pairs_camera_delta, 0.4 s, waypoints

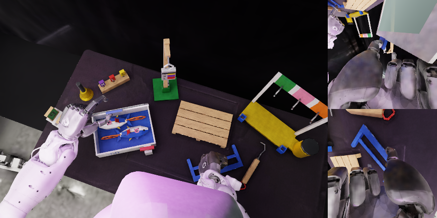R 215 225 963, 62 11 78, 28 89 -35, 71, tips -62 -53 199, -59 -138 199, -27 -77 97, -7 -80 91, 11 -88 81. L -197 -4 836, 73 -42 53, -15 -87 -47, 48, tips -53 67 196, -51 123 196, -27 77 97, -6 80 92, 12 87 83. Camera 1032, 0 -34 -94

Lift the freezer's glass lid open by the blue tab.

R: position x=+0 y=+0 z=+0 grip=+3 thumb thumb_x=+0 thumb_y=+0 thumb_z=+0 index index_x=+0 index_y=+0 index_z=+0 | L: position x=-6 y=-25 z=-1 rotation rx=+0.1 ry=+0.1 rz=-4.0 grip=+3 thumb thumb_x=+0 thumb_y=+1 thumb_z=+0 index index_x=+0 index_y=+0 index_z=+0
